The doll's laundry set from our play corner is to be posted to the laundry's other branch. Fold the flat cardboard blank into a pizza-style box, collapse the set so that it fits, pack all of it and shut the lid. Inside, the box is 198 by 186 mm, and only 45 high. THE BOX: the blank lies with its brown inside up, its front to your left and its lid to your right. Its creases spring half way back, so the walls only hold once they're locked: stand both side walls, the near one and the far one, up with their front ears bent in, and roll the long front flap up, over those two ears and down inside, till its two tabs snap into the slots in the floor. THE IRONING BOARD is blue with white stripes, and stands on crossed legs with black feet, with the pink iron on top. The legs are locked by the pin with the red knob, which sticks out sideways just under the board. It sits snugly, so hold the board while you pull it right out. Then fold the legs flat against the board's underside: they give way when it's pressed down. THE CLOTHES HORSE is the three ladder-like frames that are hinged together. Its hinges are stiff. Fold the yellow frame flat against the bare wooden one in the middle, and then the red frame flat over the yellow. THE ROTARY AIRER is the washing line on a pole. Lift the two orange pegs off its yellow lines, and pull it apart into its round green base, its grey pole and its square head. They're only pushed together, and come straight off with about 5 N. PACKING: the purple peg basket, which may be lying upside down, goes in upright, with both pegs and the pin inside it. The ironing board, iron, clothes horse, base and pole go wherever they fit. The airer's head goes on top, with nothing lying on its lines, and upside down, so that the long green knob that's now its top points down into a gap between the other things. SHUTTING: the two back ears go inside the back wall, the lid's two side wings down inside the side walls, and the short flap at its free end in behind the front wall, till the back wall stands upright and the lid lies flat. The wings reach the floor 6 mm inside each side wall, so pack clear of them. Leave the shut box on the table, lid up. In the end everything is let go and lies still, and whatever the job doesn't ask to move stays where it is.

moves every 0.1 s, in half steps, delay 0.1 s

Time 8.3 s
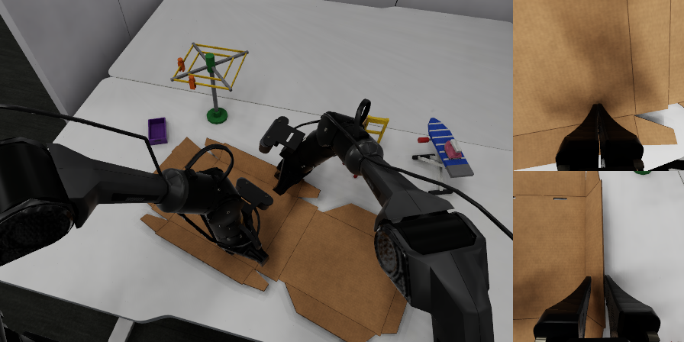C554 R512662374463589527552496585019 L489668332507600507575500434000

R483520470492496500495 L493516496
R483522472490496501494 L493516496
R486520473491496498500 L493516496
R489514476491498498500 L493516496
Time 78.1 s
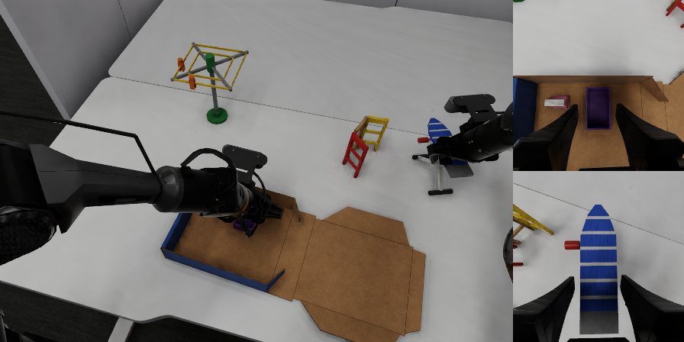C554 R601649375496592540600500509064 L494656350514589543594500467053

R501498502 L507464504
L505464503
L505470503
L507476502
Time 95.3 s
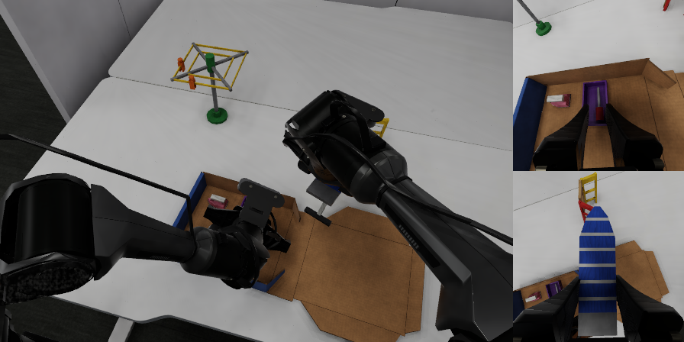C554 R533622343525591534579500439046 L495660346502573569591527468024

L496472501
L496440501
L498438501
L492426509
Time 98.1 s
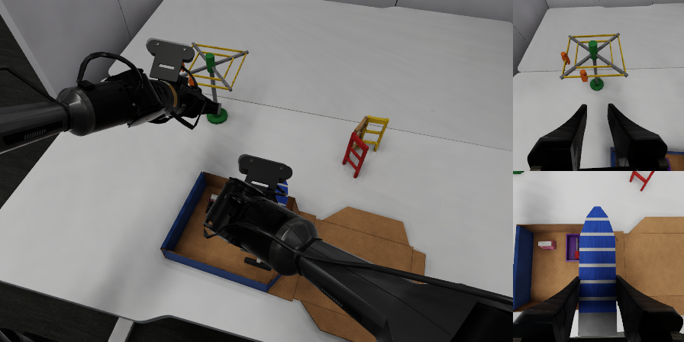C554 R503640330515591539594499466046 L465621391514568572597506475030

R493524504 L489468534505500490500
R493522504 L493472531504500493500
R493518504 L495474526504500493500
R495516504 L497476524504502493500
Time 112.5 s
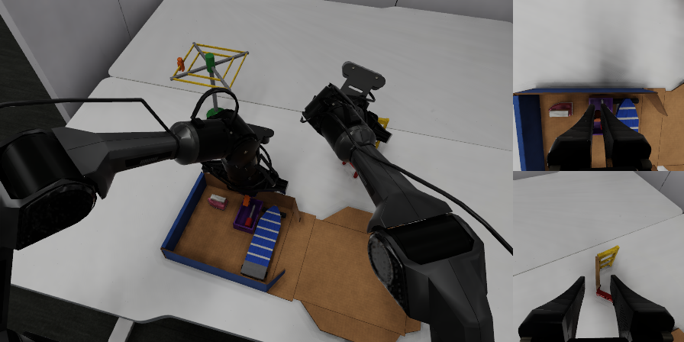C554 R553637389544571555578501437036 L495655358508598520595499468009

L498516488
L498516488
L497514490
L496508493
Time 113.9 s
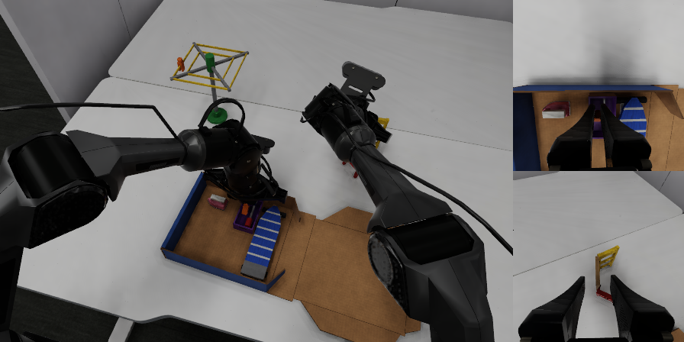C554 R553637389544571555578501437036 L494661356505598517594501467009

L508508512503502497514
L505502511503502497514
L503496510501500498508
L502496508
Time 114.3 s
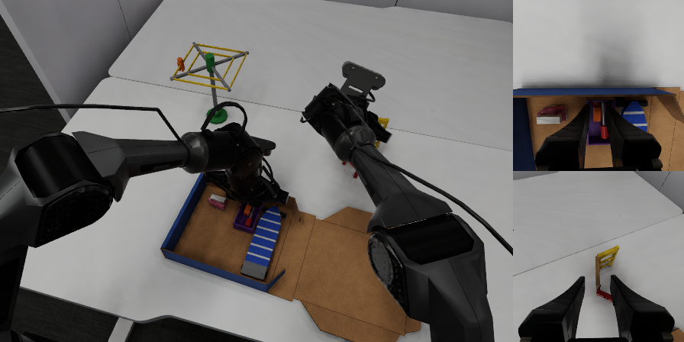C554 R553637389544571555578501437036 L495663356506598517594500467022

L500496508
L500496508
L500496508
L502496506
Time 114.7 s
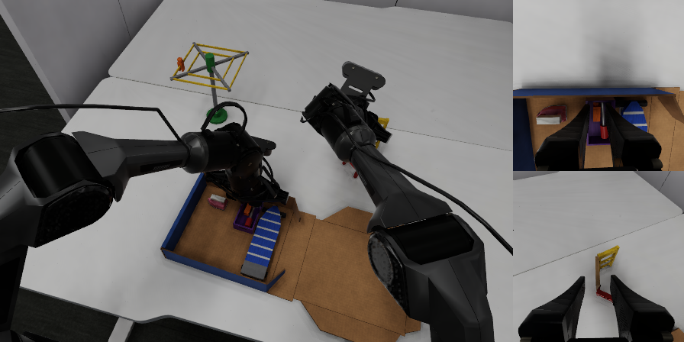C554 R553637389544571555578501437036 L495663356506598517594500466022

L502464506
L501434504
L493408504502500499500
L483392507504500501500
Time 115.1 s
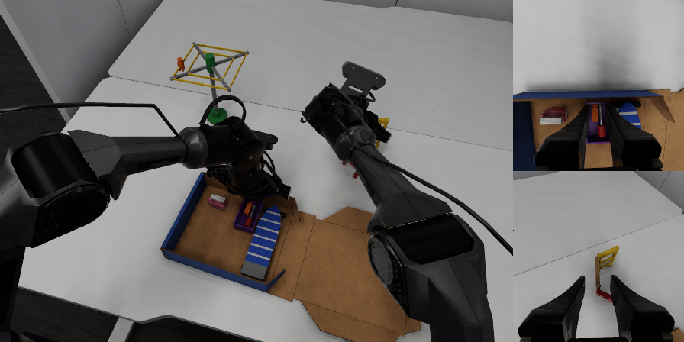C554 R553637389544571555578501437036 L497660358508598519594499466022

L468410526510498499500
L455430545514496498500
L456454549514496498500
L451462554516498499500
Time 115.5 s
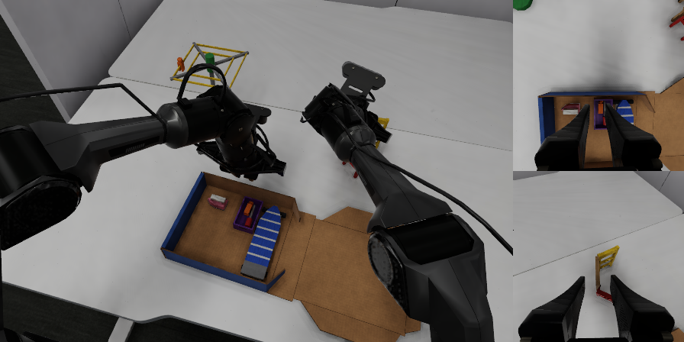C554 R553637389544571555578501437036 L493644362509597523595499468022

L450464557520498496500
L446460564522498496500
L461470545518500497500
L461470545518500499500
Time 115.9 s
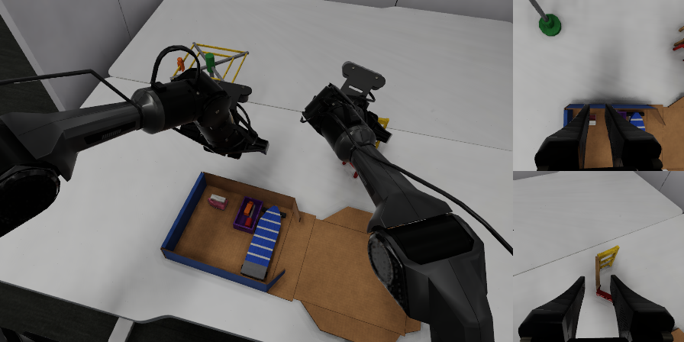C554 R553637389544571555578501437036 L485639372511594532595499470022

L457468551518500499500
L453462560522500496500
L461470545516500497505
L461468545518500497506
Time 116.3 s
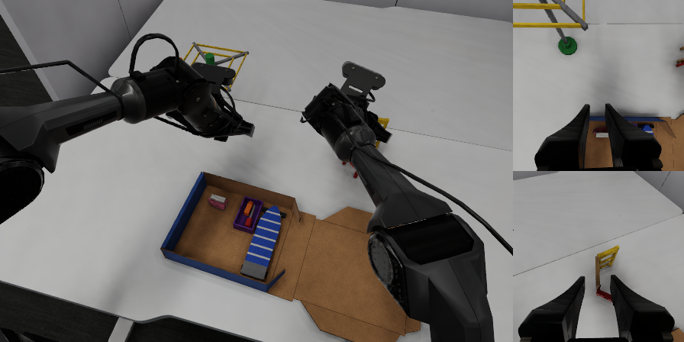C554 R553637389544571555578501437036 L479634381513590541595499470023

L458466548518498497500
L453460558522498496500
L463468544516498499500
L463468544518500499500
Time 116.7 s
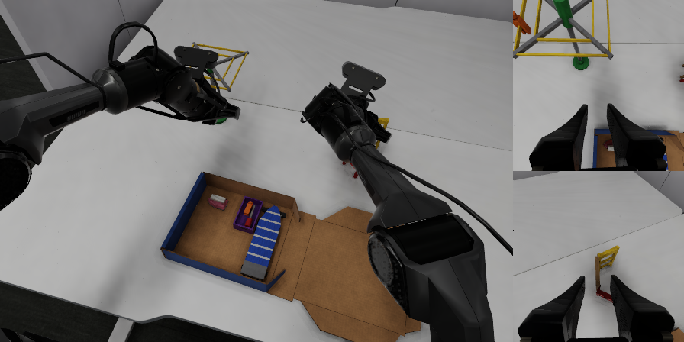C554 R553637389544571555578501437036 L474631388515586548596499471028

L459462550520500496500
L454454562524500495500
L465464544518500497500
L467462543517498495500
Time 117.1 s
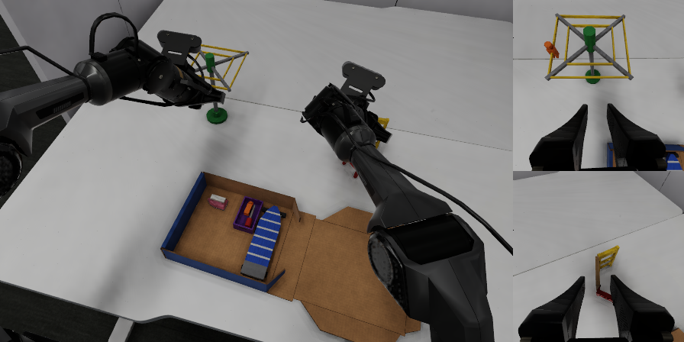C554 R553637389544571555578501437036 L466626397515581557596501472028

L467456550519498494500
L463450557523498493500
L470458547519498492500
L476466538515500494505
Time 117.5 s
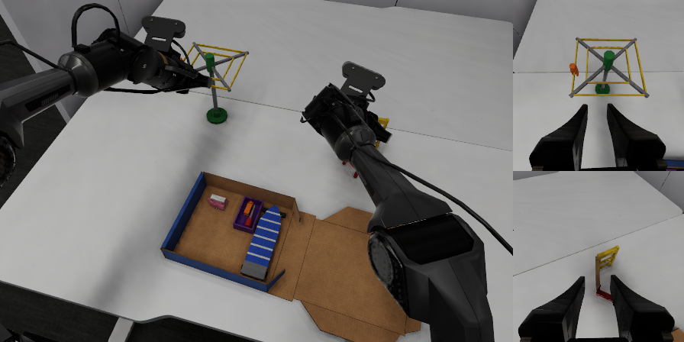C554 R553637389544571555578501437036 L461622404516576563596502473028

L481470535513500494505
L483474532513500496500
L482478530511500497500
L487482525510500497500
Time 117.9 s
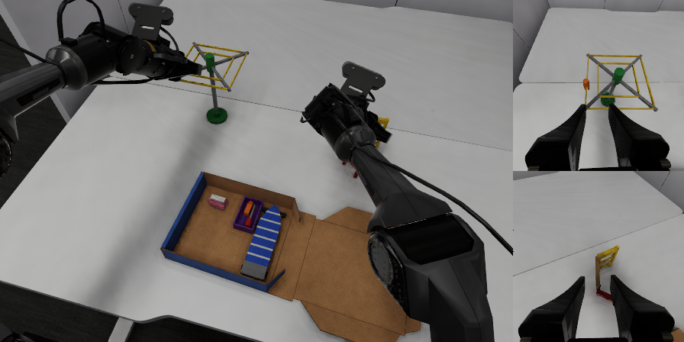C554 R553637389544571555578501437036 L456617410518570569596501474032

L489484520507500496500
L493486517505500496500
L493486517506498498500
L493486517508498498500
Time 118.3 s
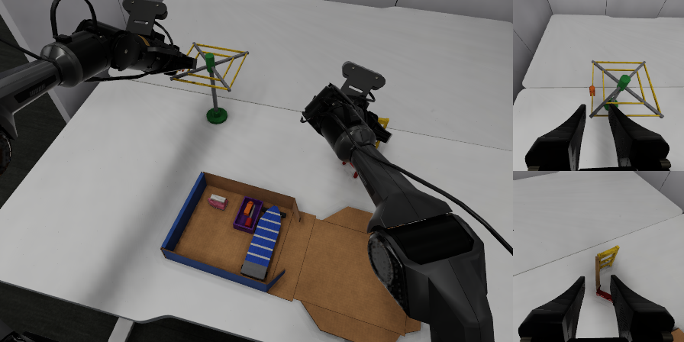C554 R553637389544571555578501437036 L454616413519568571596501474032

L492486515508498498500
L493488512506500498500
L496492507
L499492504
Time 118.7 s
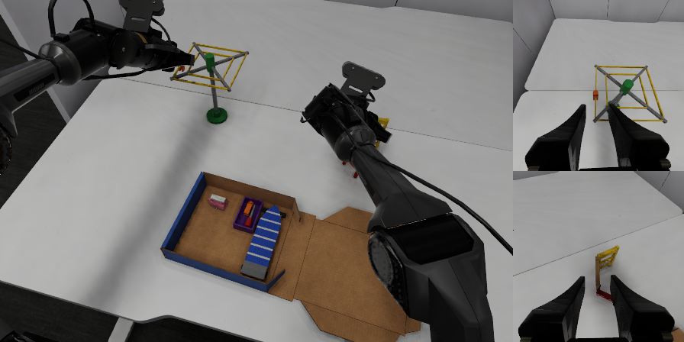C554 R553637389544571555578501437036 L453615415519566573597501474032

L501494504
L501494504
L501494504
L501494502
L501496502
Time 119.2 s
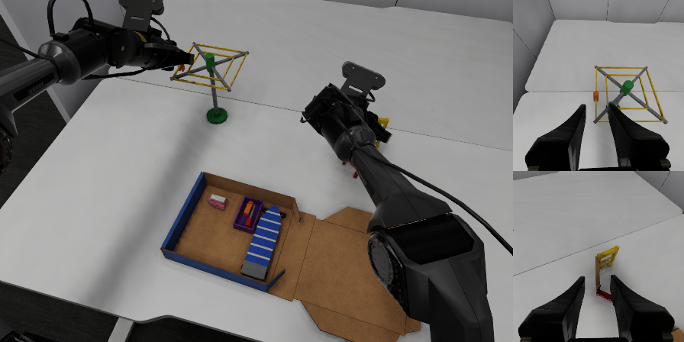C554 R553637389544571555578501437036 L453615415519566573597501474032

hold
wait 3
L503516518
L506528534500502500500
L508534539
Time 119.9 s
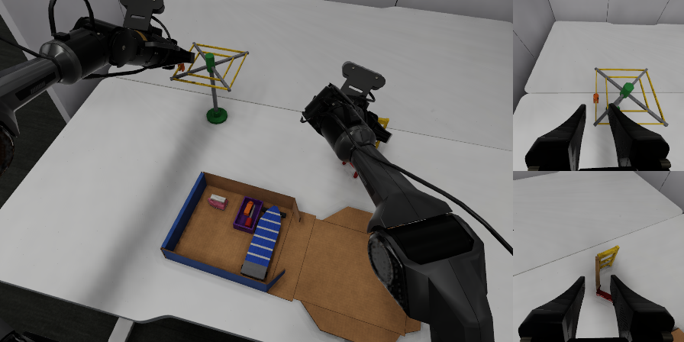C554 R553637389544571555578501437036 L454615417519565573597501474032

L508534535
L509526529
L507518523
L505514517
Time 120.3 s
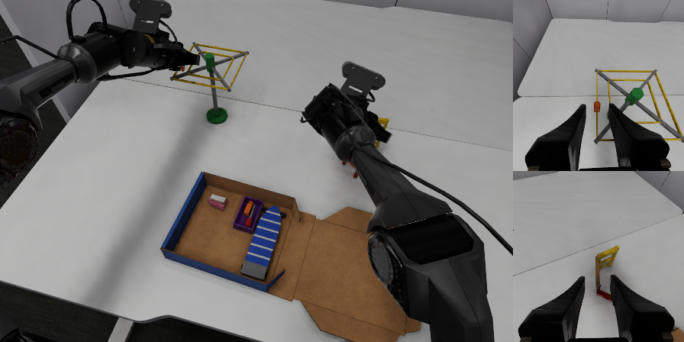C554 R553637389544571555578501437036 L455621423520566573596501473032

L505512515
L504512513
L503510511
L503510510
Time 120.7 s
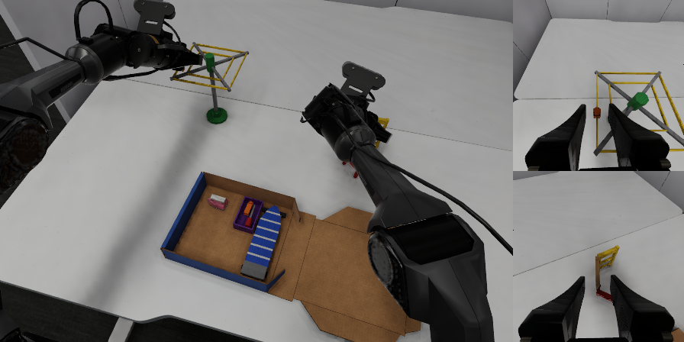C554 R553637389544571555578501437036 L456623426520565573596501473032

L503510510
L502508506
L501506504
hold
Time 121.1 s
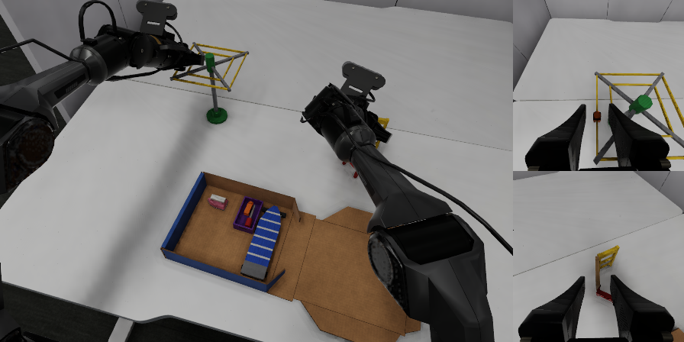C554 R553637389544571555578501437036 L456624427520565573596501473032

hold
hold
hold
L499502498500502500468
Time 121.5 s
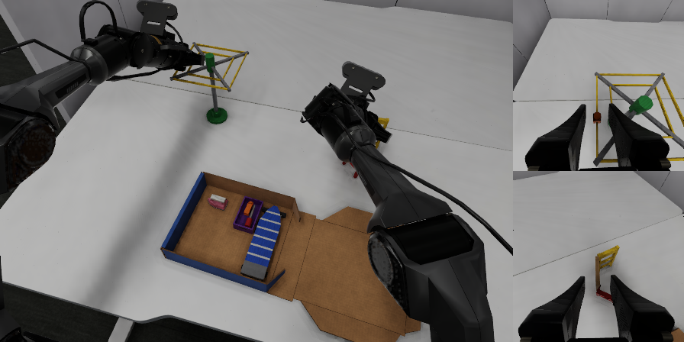C554 R553637389544571555578501437036 L456624428520565573596501473032

L499502498500500500468
L499502498500500500484
L499502498500500500492
L499502498500500500492
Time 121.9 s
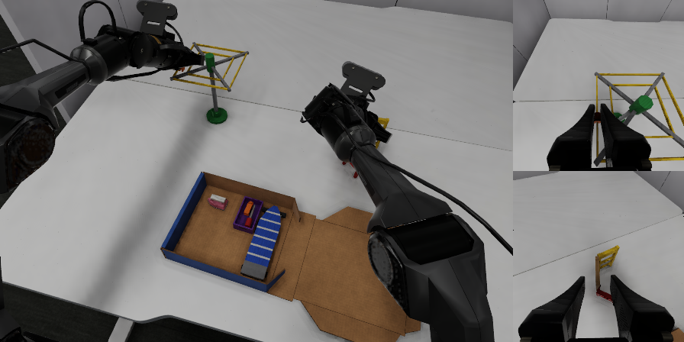C554 R553637389544571555578501437036 L456624428520565573596501473009

L499502498500500500492
hold
hold
hold
hold
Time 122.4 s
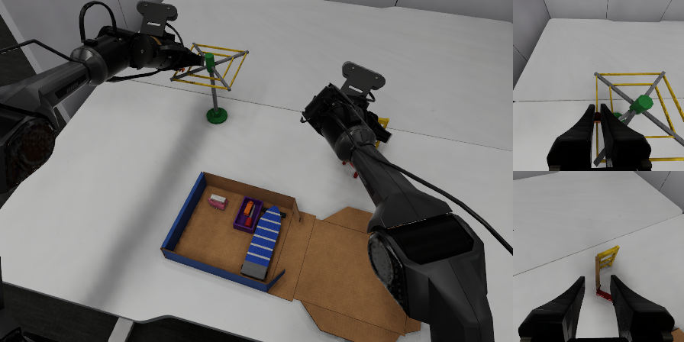C554 R553637389544571555578501437036 L456624427520565573596501473009

L499482498
L499466498
L499438496
L501412496
L504422486498500501492
L510442476496502501492
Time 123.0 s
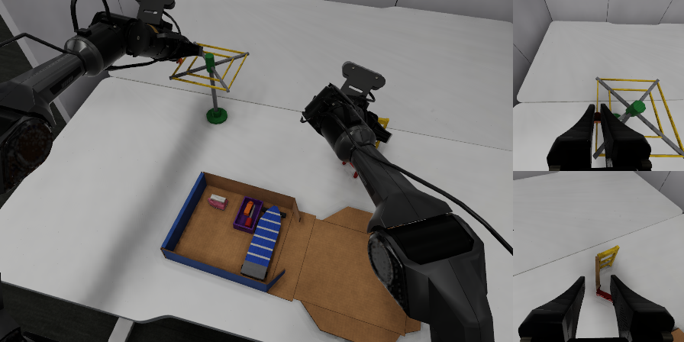C554 R553637389544571555578501437036 L456617427520565573596501473009

L522474454489502503492
L536492433483502505492
L540500430483502505492
L540510425481502506492
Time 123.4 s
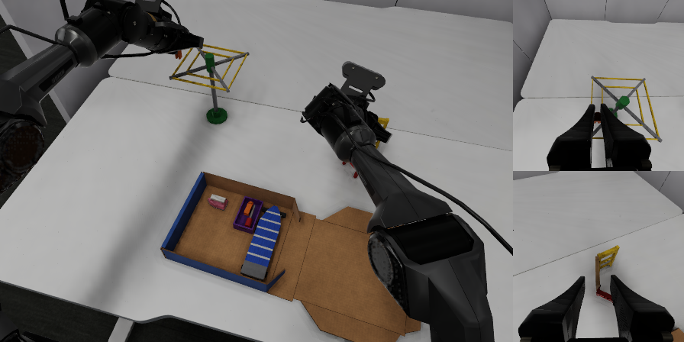C554 R553637389544571555578501437036 L458611421519569569596500473009

L537518422481502506492
L536522418479502506492
L538526418479502506492
L538528418479502508492
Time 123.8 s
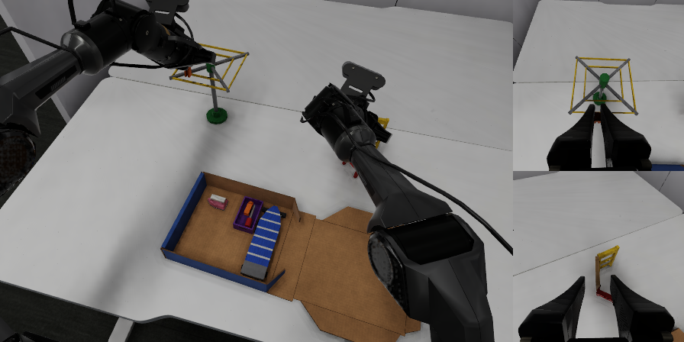C554 R553637389544571555578501437036 L464614410519576563596500472009

L536530418479502508492
L537534420479502508492
L535536421479502508492
L535536421481502508492
